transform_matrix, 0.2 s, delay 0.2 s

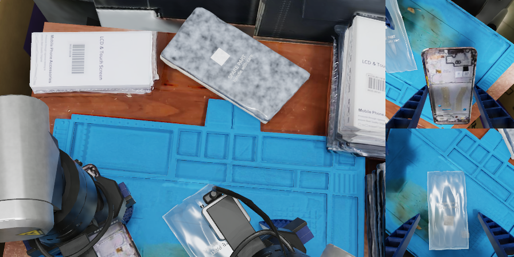R 219 -63 55, 31 27 -91, 65 -76 -1, 101. L 226 119 73, -7 -13 -99, -56 83 -7, 73. Camera 131 -17 910, 28 3 -96, 10 -100 0
right matrix: 0.697 0.648 0.308 0.219 0.590 -0.762 0.268 -0.063 0.408 -0.005 -0.913 0.055; gripper: 0.101
left matrix: -0.827 -0.558 -0.065 0.226 -0.548 0.827 -0.126 0.119 0.124 -0.069 -0.990 0.073; gripper: 0.073

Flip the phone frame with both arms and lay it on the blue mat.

right matrix: 0.695 0.649 0.309 0.220 0.592 -0.761 0.267 -0.063 0.408 -0.003 -0.913 0.055; gripper: 0.102
left matrix: -0.858 -0.514 -0.016 0.217 -0.513 0.858 -0.026 0.127 0.028 -0.014 -1.000 0.050; gripper: 0.066
